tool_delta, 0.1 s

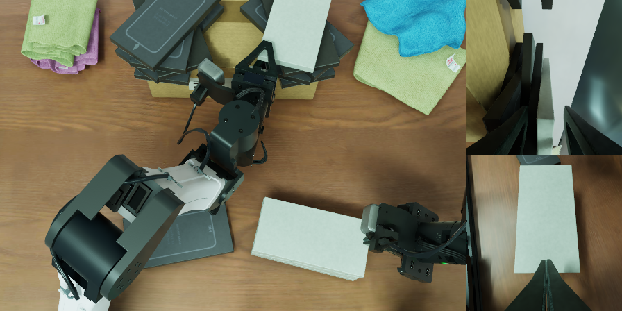R 216 771 140, -60 78 16, 24 -1 97, 0. L 51 717 443, 26 1 96, 0 -100 1, 38. Camera 904, 0 94 35, 100 0 0

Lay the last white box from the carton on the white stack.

R500500500 L500500500500500500501
